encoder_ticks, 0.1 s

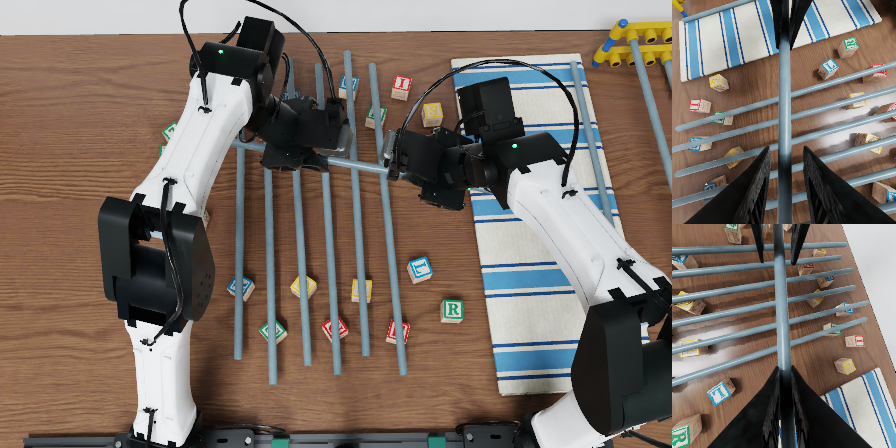R joints 15 100 74 -37 -26 -61, 386 -82 153, 31 50 -81, 95 -22 22, 12. L joints -15 127 115 -73 36 89, 413 46 157, -6 -58 -81, -97 23 -8, 31. Camera 17 31 925, 35 0 -94, -1 -100 0
2214,3186,2888,1629,1757,1354,12,1876,3488,3354,1223,2453,3058,31

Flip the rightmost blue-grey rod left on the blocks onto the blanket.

2214,3186,2888,1630,1757,1354,0,1892,3472,3375,1189,2457,3051,40
